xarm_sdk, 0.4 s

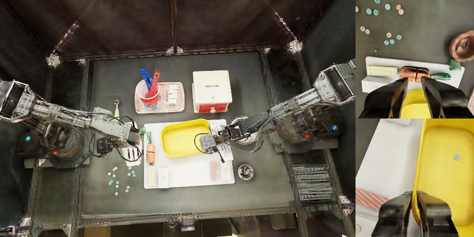R -76 -91 51, -13 54 -83, 96 26 3, 5. L -71 165 106, 0 1 -100, 99 11 0, 20. Camera -289 27 976, 36 -2 -93, -6 -100 -1
right.set_servo_cartesian([-76.1, -91.3, 51.4, 178.2, -33.8, 106.1])
right.set_gripper_position(76)
left.set_servo_cartesian([-70.6, 165.3, 106.5, -179.9, -0.4, 96.1])
left.set_gripper_position(289)

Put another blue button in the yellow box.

right.set_servo_cartesian([-76.1, -91.1, 51.4, 178.1, -33.8, 106.3])
right.set_gripper_position(0)
left.set_servo_cartesian([-95.4, 219.7, 107.5, -179.8, -0.2, 94.6])
